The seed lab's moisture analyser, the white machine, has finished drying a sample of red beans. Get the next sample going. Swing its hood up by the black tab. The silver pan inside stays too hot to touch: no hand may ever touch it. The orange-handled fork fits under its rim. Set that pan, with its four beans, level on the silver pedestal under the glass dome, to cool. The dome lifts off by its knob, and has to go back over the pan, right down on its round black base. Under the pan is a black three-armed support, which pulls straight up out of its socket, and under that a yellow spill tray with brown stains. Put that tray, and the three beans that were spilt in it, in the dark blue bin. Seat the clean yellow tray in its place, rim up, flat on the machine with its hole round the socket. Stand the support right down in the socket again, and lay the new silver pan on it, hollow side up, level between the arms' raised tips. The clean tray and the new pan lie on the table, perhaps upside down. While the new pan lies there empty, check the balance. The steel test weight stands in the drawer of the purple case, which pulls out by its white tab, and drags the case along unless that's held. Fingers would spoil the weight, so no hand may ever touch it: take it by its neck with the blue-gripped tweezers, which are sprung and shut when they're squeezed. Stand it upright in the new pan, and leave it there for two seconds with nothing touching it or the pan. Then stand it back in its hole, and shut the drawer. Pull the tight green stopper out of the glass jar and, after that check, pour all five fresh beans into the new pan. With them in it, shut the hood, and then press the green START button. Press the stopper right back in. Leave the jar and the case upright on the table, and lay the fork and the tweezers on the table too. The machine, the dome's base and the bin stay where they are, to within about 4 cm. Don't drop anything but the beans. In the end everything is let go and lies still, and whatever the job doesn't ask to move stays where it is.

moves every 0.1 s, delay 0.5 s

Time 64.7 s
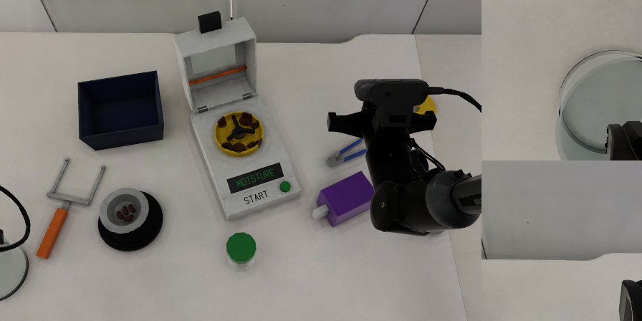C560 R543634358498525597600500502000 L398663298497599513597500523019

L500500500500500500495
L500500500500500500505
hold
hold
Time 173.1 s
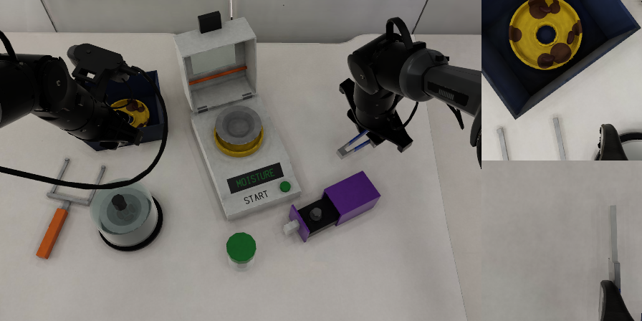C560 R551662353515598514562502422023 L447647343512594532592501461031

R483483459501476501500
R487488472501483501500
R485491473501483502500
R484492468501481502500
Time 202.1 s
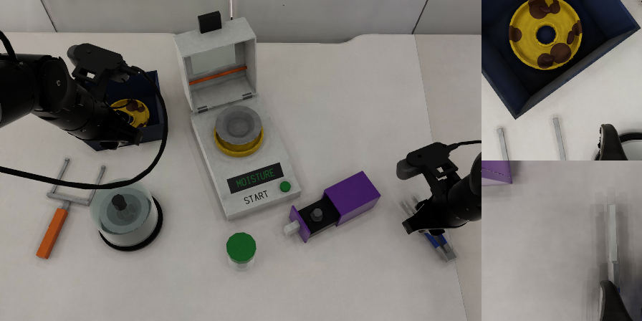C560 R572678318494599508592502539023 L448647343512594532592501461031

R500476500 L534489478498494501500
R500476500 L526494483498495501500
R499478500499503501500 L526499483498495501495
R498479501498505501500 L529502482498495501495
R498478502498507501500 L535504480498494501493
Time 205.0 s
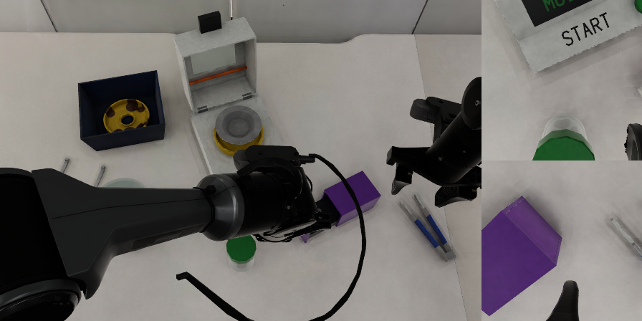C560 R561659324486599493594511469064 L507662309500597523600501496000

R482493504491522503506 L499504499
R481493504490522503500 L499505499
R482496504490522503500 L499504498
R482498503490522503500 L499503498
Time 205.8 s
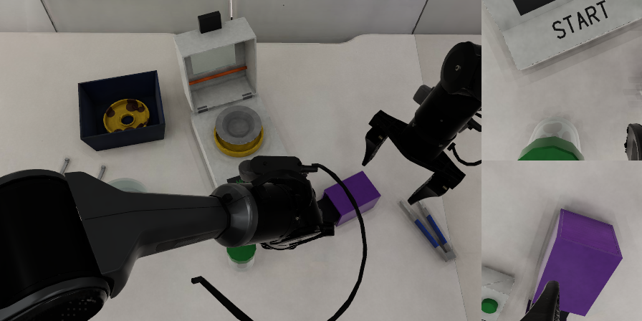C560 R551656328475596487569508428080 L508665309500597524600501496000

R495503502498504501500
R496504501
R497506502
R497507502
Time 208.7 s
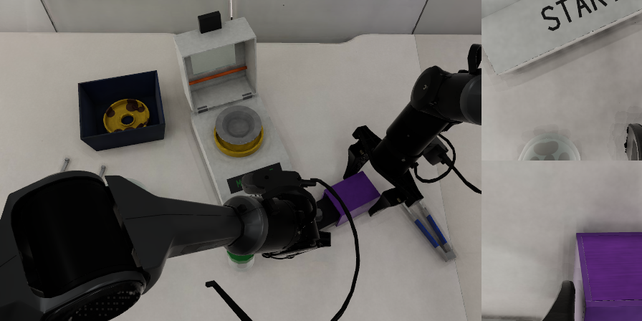C560 R544671329467593483546500411064 L509675309499597523600502495000

R501501500500500500495
R501500500500500500495
R501500500500500500490
R501500500500501500490
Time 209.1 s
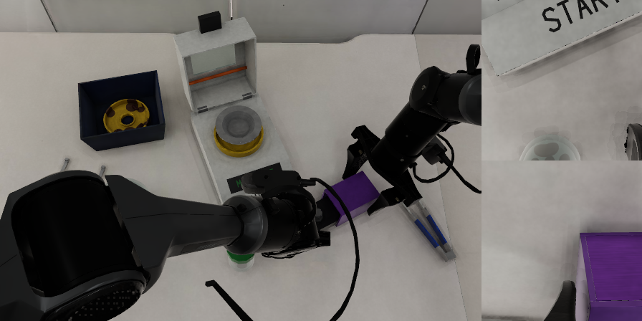C560 R544672329468593484546501411064 L509675309499597524600502495000

R500500500500500500490
R500500500500500500490
R500500500500500500495
R501500500500500500495
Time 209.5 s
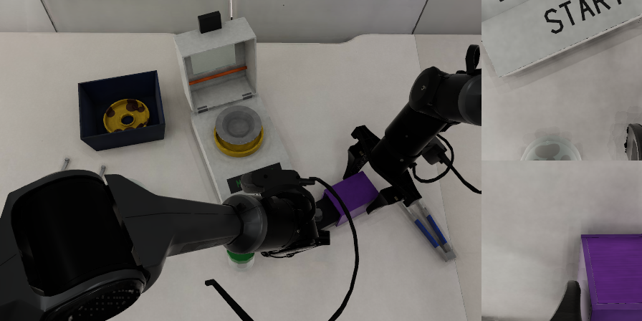C560 R544672329468593484546501411055 L509675309499597524600502496000

R500500500500500500495 L508499504
R500500500500500500505 L515499508501501500500
L519499510
L518500509
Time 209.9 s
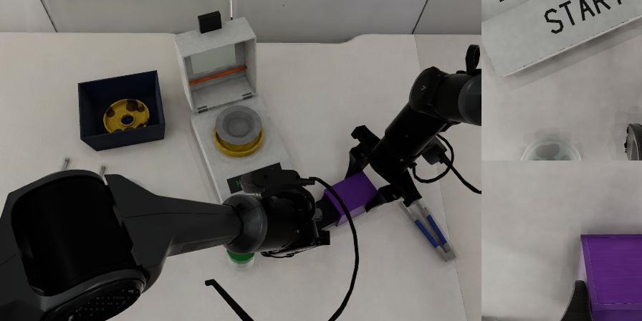C560 R544672329468593484546501411052 L509675309499597524600502496000

L524499510
L528498511500502497500
L523498507500502496500
L521498506500502497500
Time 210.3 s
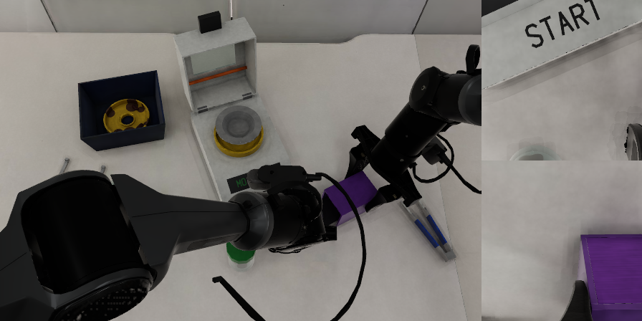C560 R544672329468593484546501411052 L511675311498597524600503497000

L520499506500502497500
L520499506500502497500
L518499505500502497500
L516499504500502497500
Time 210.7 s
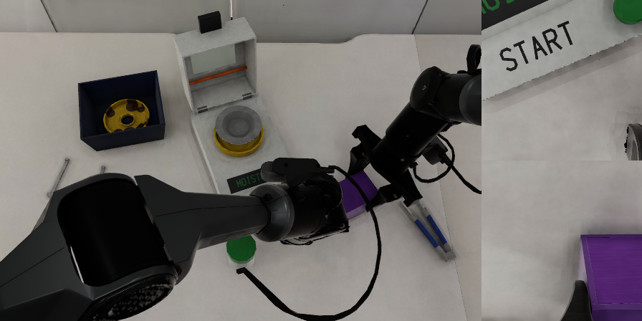C560 R544672329468593484545501411052 L516675315496597524600505497000

L516499504500502497500
L516499504501502496500
L517499505501502496500
L515499504500502497500
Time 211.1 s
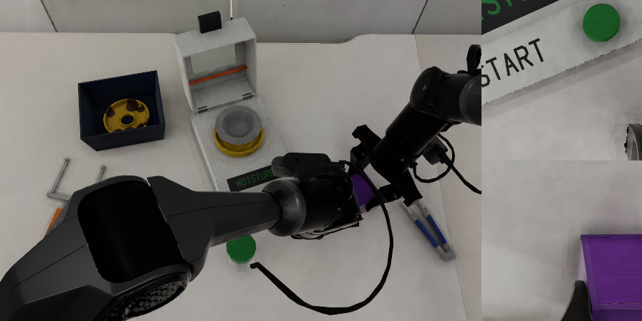C560 R544672329468593484545501411052 L520675316496597524600505497000

L512499502500502497500
L510499500500503497500
L509499500500502497500
L509499500500502497500
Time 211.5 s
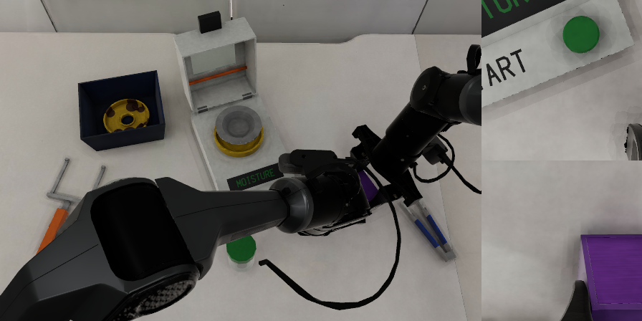C560 R544672329468593484545501411052 L522675317496597524600505498000

L509499500500502497500
L508499500500502497500
L507499500501502497500
L506499500
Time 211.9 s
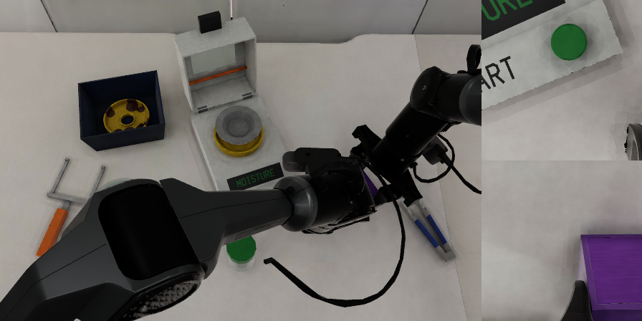C560 R544672329468593484545501411052 L523676318496597524600505497000

L506499500
L498497495
L490494491
L488487491
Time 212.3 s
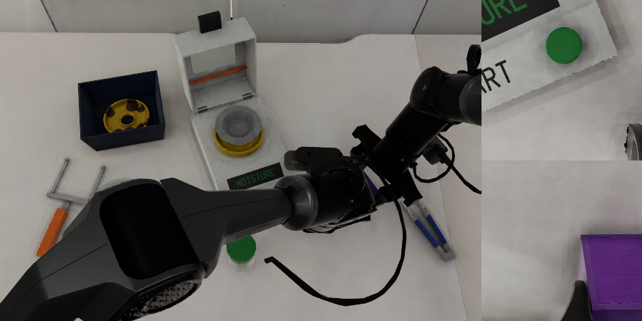C560 R544672329468593484545501411052 L524676318496597524600505496000

L486481492
R500499500500500500529 L486477494498496502500
R501498500500500500529 L486475493496494502500
R501498500500501500517 L482480491493488500500
R502498501 L478484491490482498500
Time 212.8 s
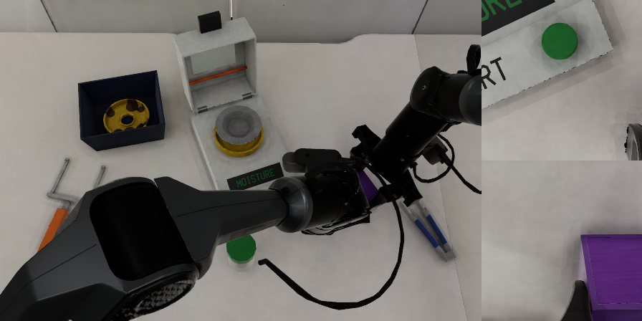C560 R544672329468593484545501411052 L524675317501597524600500494000

R502498501 L476488491488479497500
R502498501 L473491490487477497500
R503490501506496498500 L473493488487477497505
R503483501512491496500 L473493487487476497505
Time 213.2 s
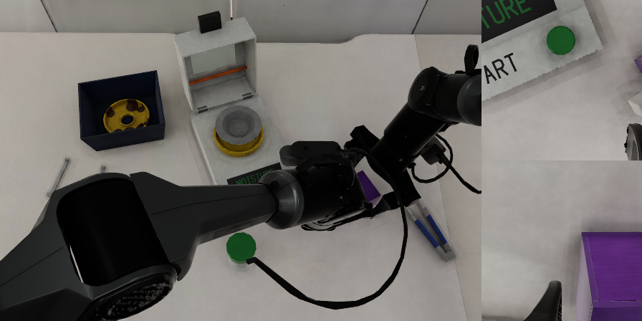C560 R543672329468593484546501411078 L524667316505597524600496496000

R503477503518487495500 L474493487486477496513
R502475507521485494500 L475493487486477495513
R501476507521484494500 L477494487487477495518
R499478505520484495500 L477494487487477495513
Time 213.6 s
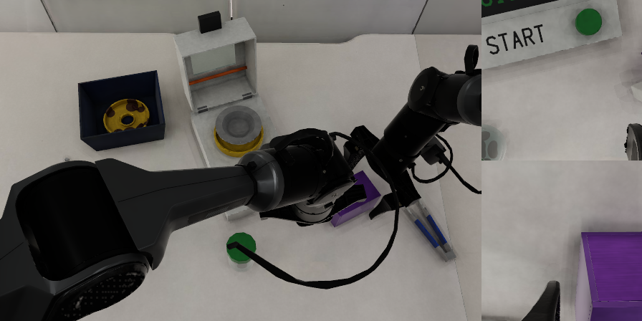C560 R544671329468593484546501411079 L520662315509598515597488520000

R497483503519482495500 L478494487487477495516
R495487502518481494500 L478494486487477494511
R493489501517480494500 L478494486486477494515
R493490501517480494500 L478495486486478494511
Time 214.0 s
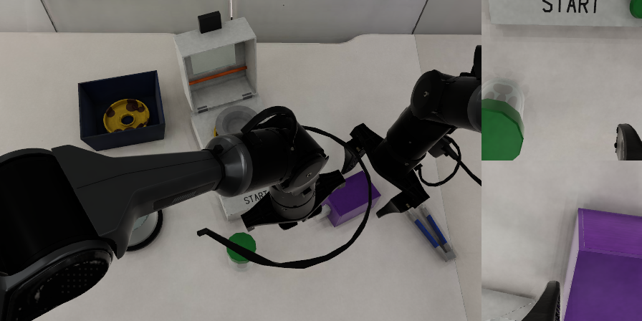C560 R544665328474596494558511419079 L515659312514599506590485541015

R492491501517480495500 L478495486486478494517
R491491502517479495500 L479495485486478494513
R490492502517479496500 L480496485486478494519
R490492501516479496500 L480496484486478493514
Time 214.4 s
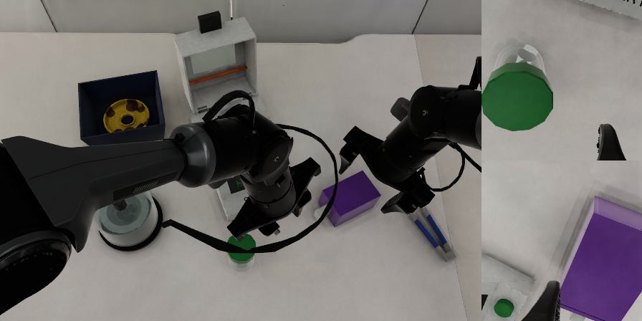C560 R543660326480598507573519435079 L510656310522597499575483563035

R489492501516479496500 L480497484486478493507
R488492501516478497500 L481498484486478493500
R487492501516478497500 L483502485486479493500
R487492500516477498500 L484506485486480493500
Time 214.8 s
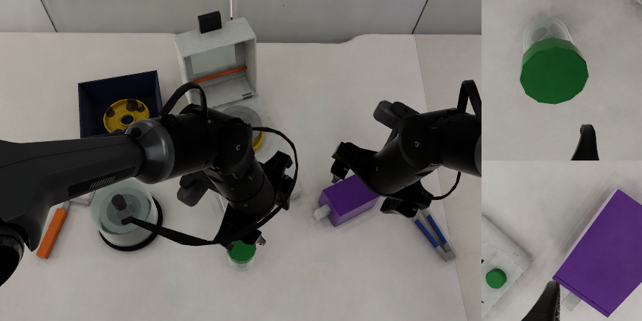C560 R540659324484597518588523459079 L505653308533594494554486583061

R486492500516478498500 L487512487489486495500
R486492500516477498500 L490516488492492497500
R484492499516477499500 L493512489494496499500
R484492499516477499500 L495508489495499500500
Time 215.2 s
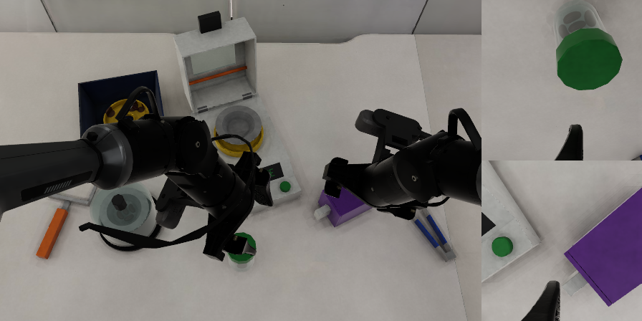C560 R537658322483595527596522484079 L501652306544590494530492595067

R483492498515477500500 L495506489495500501500
R482492498515477501500 L495505488495501501500
R481491497515477501495 L494506488494501501500
R480491496515477502495 L494506488494501501500
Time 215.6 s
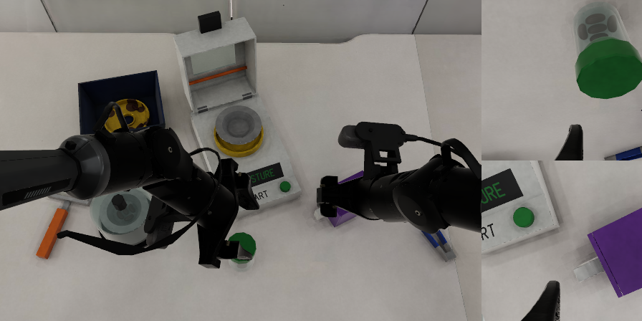C560 R534658319479592534598520507079 L499654305549587495517496599067

R480491496515477502500 L496504489495501501500
R480492495515477502500 L498502491496501500500
R479492495514476503500 L499501495
R478492494514476504500 L500500497
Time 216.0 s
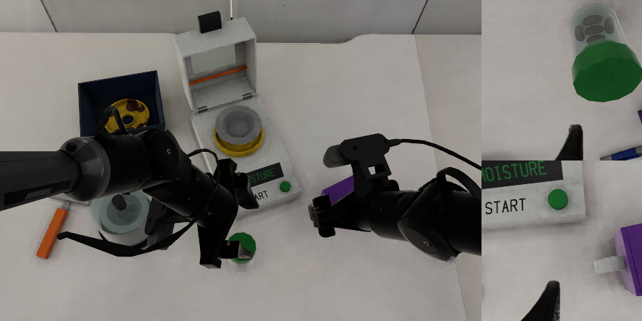C560 R530657317472587540593515533078 L499655306550587496515496599067

R478493492513476505500 L500500499
R479495491512477505500
R479496491512477506495
R478496490511477507495
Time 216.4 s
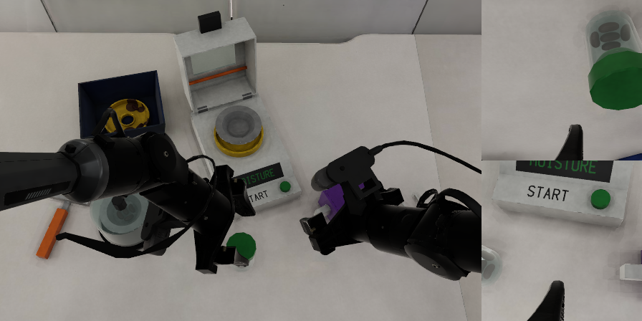C560 R525657314461582542582510556075 L497656303549587492516500599067

R478496490510477508500
R478496489510477509500
R478498489509477510500
R477499488508477511500
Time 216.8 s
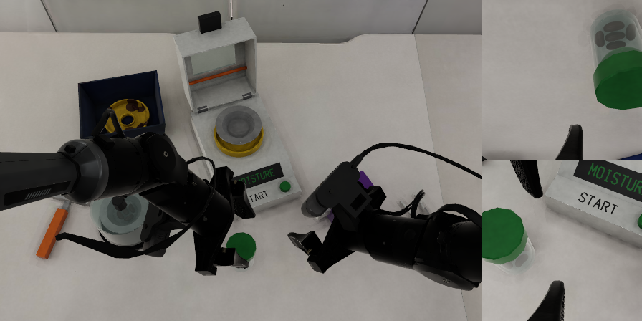C560 R518656311448576540564504576074 L497656303549587491516501599067

R479500490505479512500
R481499494504483512500
R484499497504486511500
R487498498504490509500
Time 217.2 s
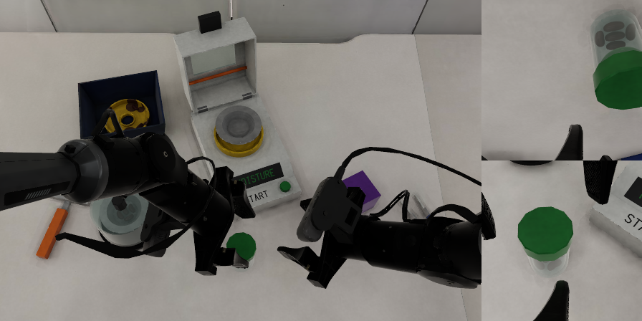C560 R511657306432567530540500592070 L497656303549586491516501599067

R490498501503492508500
R491499502502494507500
R491499503502495507500
R491500503502495506500
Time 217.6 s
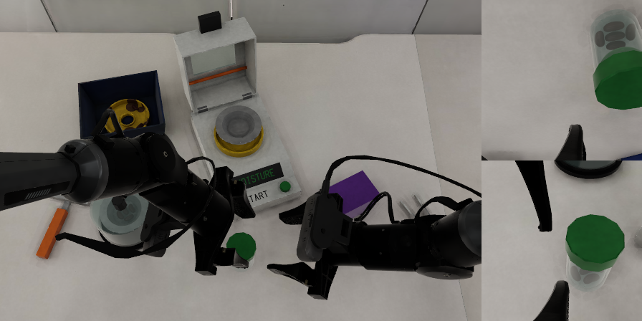C560 R506659302422561517522501597070 L497656303549586491516501599067

R492499504502496506500
R495497504502497505500
R496495504502499504500
R497494504502499504500
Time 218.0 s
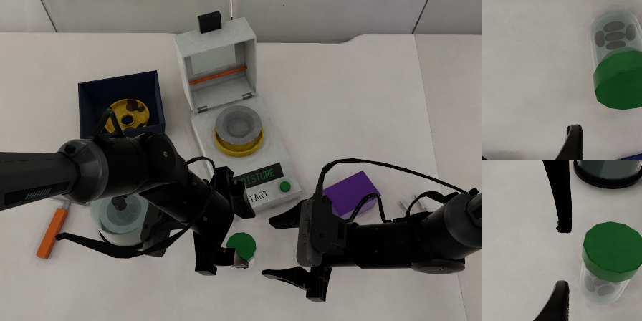C560 R504660301418556511514501599070 L497656303549586491516501599067

R497494505502500503500
R497494505502500503500
R498495504
R499497502
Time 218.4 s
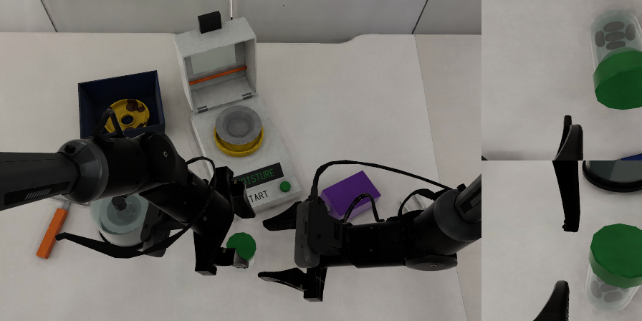C560 R502662301416554507510502599070 L497656303549586491516501599067

R500498501
hold
hold
hold
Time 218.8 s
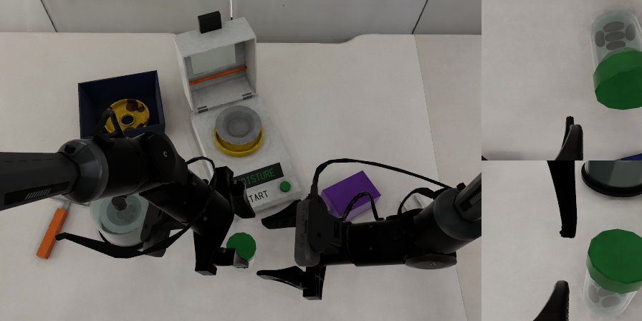C560 R502661302415552508510501600070 L497656303549586491516501599067

R495509501 L500507500
R489518502 L500514501
R485523503 L499519502
R484523503 L499519503502499501500
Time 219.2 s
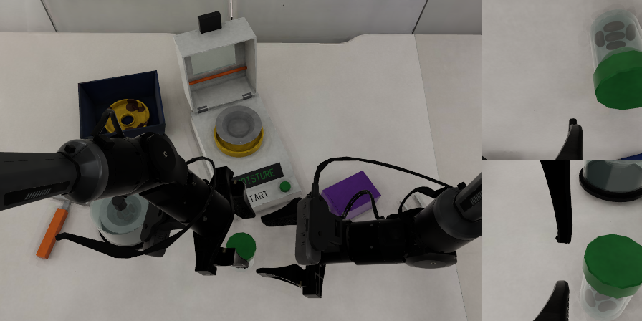C560 R502660302415552508510500600070 L497656303549586491516501599067

R489515502 L500513504
R490513501500500501493 L500511504
R490512501500500501493 L500509504
R490512501 L500509503
R491510500 L500508502
